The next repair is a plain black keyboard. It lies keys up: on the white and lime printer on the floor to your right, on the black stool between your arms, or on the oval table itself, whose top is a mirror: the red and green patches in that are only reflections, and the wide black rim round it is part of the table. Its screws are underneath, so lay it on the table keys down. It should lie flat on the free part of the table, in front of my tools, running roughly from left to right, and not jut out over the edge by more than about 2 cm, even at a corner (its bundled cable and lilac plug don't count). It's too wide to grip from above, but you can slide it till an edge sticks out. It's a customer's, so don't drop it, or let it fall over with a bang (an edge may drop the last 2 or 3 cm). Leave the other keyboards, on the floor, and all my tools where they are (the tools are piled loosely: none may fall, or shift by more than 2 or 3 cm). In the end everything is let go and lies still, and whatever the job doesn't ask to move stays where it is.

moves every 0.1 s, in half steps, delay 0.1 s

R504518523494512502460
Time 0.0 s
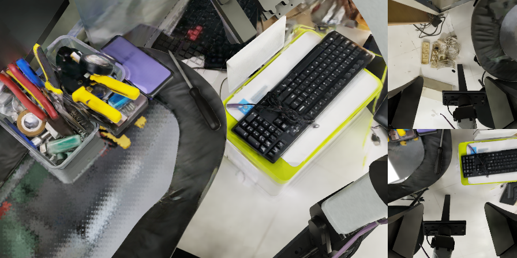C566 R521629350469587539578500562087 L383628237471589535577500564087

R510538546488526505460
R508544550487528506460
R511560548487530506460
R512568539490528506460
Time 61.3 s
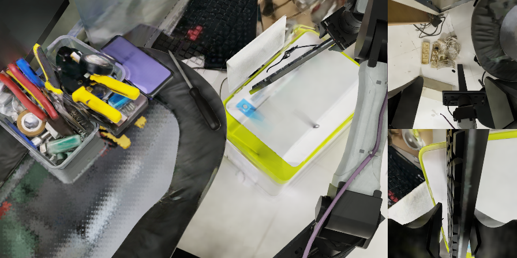C566 R590745419508592537555527421033 L383628237471589535577501564087

R525484526510502494500
R521488522509502495500
R515498508505504496500
R508504501
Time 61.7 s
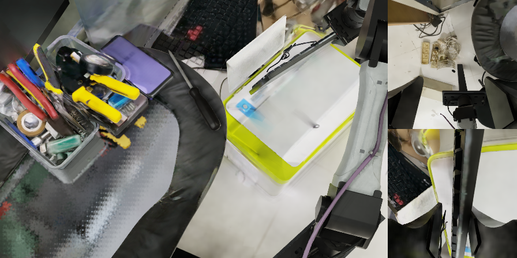C566 R592743423510590542555530422033 L383628237471589535577501564087

R503504497
R500504497
R500504497
R500504497
R499504496
R499504496
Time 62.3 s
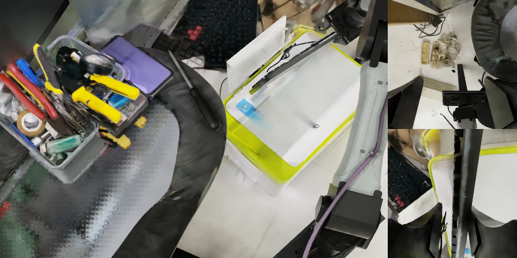C566 R592742423510590542555530422033 L383628237471589535577501564087

R499504496
R499504496
R498504494
R501506492498500501467
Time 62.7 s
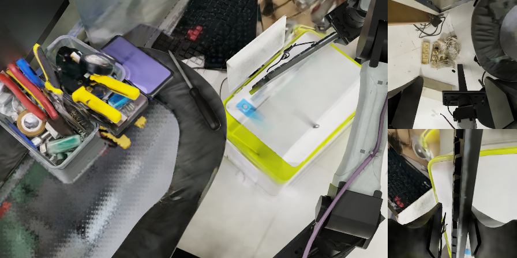C566 R593742423511590542555530422033 L383628237471589535577501564087

R504508486498500501468
R503508487498500501483
R499508490500498503484
R499506490500498503484
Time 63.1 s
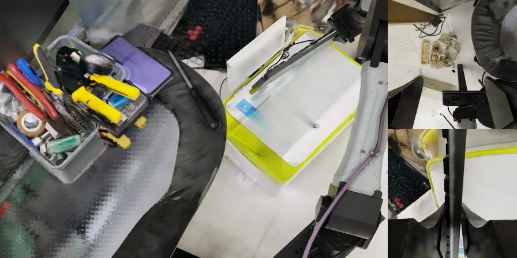C566 R593742422512590542555529422018 L383628237471589535577501564087

R498508491
R499496490
R498484491
R499460493
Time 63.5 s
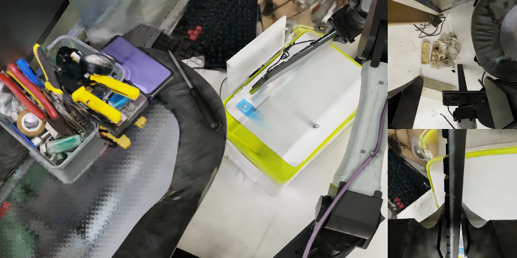C566 R593742422512590542554530422018 L383628237471589535577501564087

R499436493
R498438494
R498440501
R501448510
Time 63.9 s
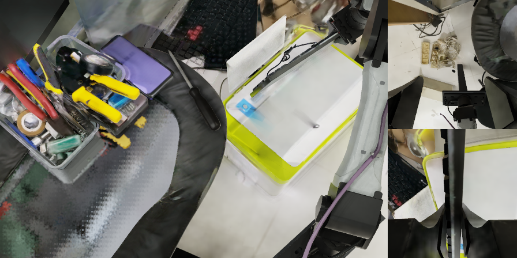C566 R593741420511591540554528421017 L383628237471589535577501564087

R501456510
R499460508
R501460510
R501460510
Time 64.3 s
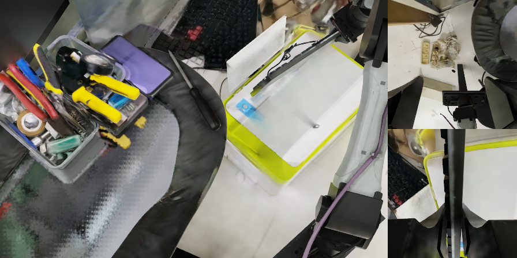C566 R593739420511591539554527420017 L383628237471589535577501564087

R499468511
R499482508
R498498504
R497508500
